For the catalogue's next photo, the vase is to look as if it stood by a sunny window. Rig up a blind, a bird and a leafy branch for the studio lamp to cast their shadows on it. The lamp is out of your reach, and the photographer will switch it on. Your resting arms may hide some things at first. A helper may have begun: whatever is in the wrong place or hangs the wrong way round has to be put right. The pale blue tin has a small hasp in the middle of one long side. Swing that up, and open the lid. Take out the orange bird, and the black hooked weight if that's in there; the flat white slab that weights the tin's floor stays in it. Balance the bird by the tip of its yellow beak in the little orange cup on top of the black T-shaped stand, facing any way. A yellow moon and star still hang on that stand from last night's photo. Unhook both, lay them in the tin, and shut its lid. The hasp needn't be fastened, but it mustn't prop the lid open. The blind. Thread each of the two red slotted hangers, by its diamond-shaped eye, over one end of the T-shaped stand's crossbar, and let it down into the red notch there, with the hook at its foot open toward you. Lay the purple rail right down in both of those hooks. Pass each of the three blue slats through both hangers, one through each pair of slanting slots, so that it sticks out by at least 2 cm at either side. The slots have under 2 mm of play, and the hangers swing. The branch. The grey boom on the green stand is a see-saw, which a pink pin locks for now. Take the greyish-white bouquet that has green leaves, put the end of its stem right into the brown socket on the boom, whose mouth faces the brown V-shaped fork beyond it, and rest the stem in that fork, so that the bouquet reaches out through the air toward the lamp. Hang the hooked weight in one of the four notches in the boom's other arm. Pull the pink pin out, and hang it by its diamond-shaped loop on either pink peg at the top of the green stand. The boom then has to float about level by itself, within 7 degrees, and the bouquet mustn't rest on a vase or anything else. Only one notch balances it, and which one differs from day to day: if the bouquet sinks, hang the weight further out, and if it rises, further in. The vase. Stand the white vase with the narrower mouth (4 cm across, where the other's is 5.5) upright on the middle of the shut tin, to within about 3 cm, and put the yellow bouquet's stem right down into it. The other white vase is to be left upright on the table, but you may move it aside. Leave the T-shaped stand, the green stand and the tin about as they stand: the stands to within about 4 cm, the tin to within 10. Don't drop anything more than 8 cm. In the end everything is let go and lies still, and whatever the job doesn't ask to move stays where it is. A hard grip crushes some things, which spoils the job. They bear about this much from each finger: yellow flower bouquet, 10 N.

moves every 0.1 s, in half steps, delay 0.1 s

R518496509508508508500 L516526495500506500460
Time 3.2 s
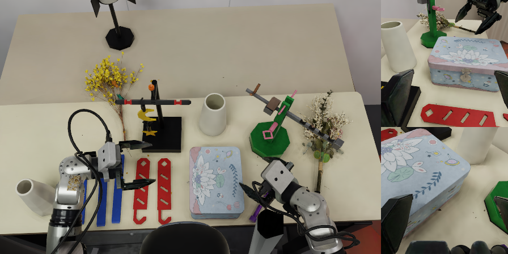C563 R535691320442552562568489573082e570678248 L476681322597516518518502402082e432683268

R535492518515514519500 L531550490498514502460
R537490520515514517500 L531552490498514504467
R547488524519516513500 L531556488498514506487
R553488525523518513500 L535560488500514504500
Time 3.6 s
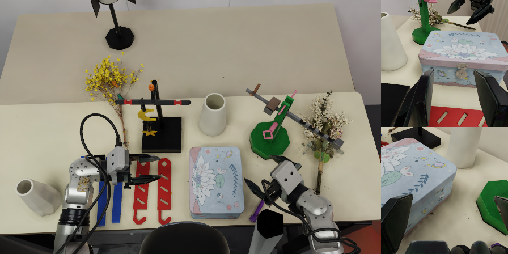C563 R540691322441542569574492567082e567680245 L481688320598516512512501401037e435685269

R547492520519518511500 L531552490500512504500e510504506
R549490520522518509500 L531556488500512506500e508502508
R555490521524518509500 L537558486498514506500
R549492518522516509500 L535548488498512502500
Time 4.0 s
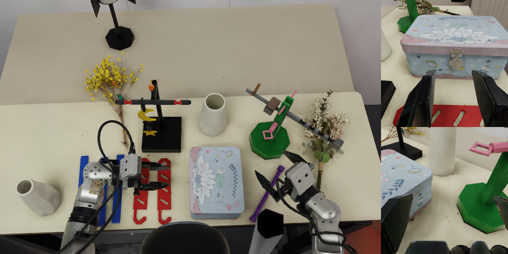C563 R548690325447528580581491557082e564683244 L486698318598519505505500400035e437686270

R549488518524516507500 L518530493500506504500
R547488516522518505500 L506510496
R545490516522518505500 L504502498
R530492509514510503500
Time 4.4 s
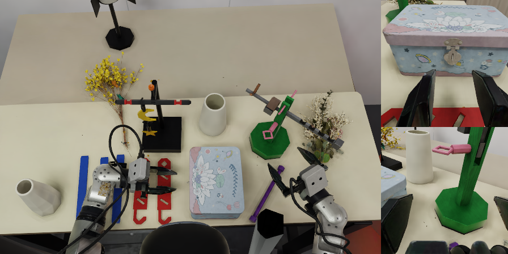C563 R556689328455515588588490547082e561686245 L489703317598520501502499400035e439687271

R524492509512508501500 Le490490505
R522490507512508501500 Le490488505
R522490509512510503500 L504494500
R520492507510508502500 L504496502
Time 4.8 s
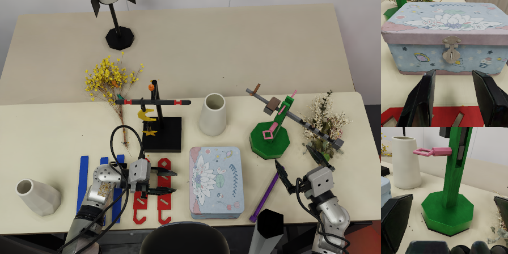C563 R561689330460508591591489541082e559688246 L489703316598521501501499400035e438686271

R518492507510506501500 L498498502
R516492507510506501500
R516492507510506501500
R512492505508506500500
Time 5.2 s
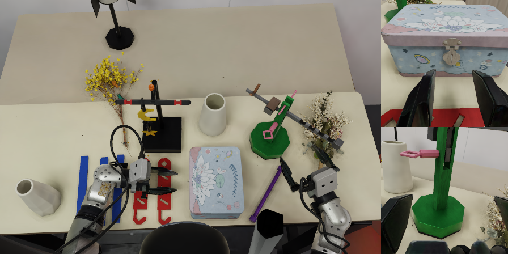C563 R564688331464503593593489536082e558689248 L489703316598521501501499400035e438686271

R506494502506502498500
R500494502
R498494502
R498494502
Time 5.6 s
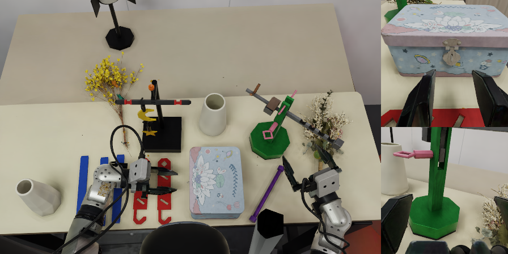C563 R566688331466501594593488533082e558689248 L489703316598521501501499400035e438686271

R498494502
R498494502
hold
hold
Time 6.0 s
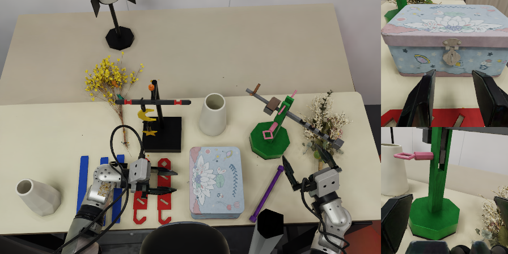C563 R566688331466500594593488534082e558689248 L489703316598521501501499400035e438686271

L520504501
L538506502
L540510498
L534512498
L530512498
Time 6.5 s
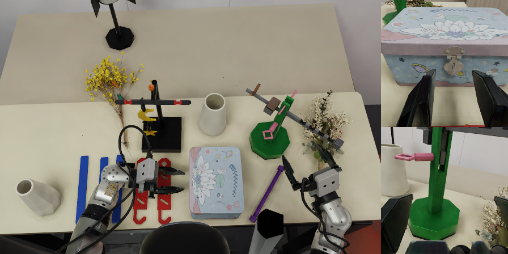C563 R566687331466500594593487534082e558689248 L495704317598520501502499400035e440687272

L522508497
L512506499
L504504498
L502504498
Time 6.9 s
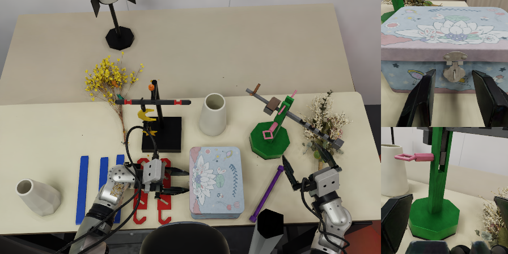C563 R566687331466500594593487534082e558689248 L498704317598520501502499400035e441688272

L502504498
L504504498500500500494
L502504498500500500494
L502502498500502500487
L502502496500502500487
